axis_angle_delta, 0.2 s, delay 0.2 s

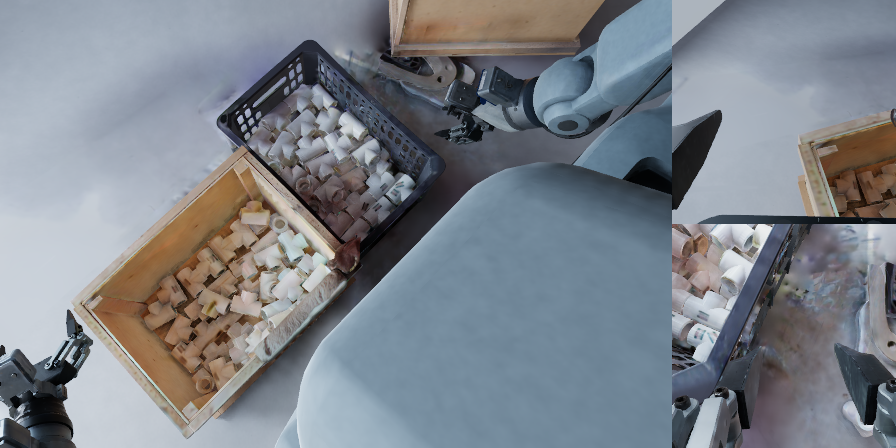R 256 -392 238, 47 12 -87, 45 -88 12, 50. L 428 333 395, 81 -20 -55, -25 -97 -2, 101. Camera 108 38 1188, 15 -15 -98, -70 -71 0

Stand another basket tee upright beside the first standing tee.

right position: 2.9 6.0 1.7; rotation: 0.69 0.39 -0.61 15.7; gripper: 5.2
